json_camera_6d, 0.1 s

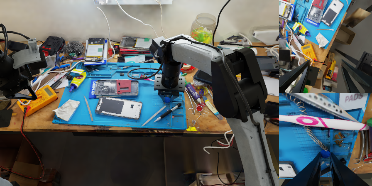R 102 20 863, 0 63 77, 99 8 -7, 24. L -313 -19 670, 32 49 81, 41 70 -58, 77. Camera 703, -1 -62 -78
{"right": {"position": [0.102, 0.020, 0.863], "rotation": [0.109, -0.768, 0.631, 0.994, 0.082, -0.072], "gripper": 0.024}, "left": {"position": [-0.313, -0.019, 0.670], "rotation": [0.855, -0.518, -0.028, 0.408, 0.703, -0.582], "gripper": 0.077}}

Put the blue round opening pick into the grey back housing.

{"right": {"position": [0.103, 0.006, 0.837], "rotation": [0.109, -0.770, 0.629, 0.994, 0.077, -0.079], "gripper": 0.012}, "left": {"position": [-0.313, -0.019, 0.670], "rotation": [0.855, -0.518, -0.028, 0.407, 0.704, -0.582], "gripper": 0.078}}
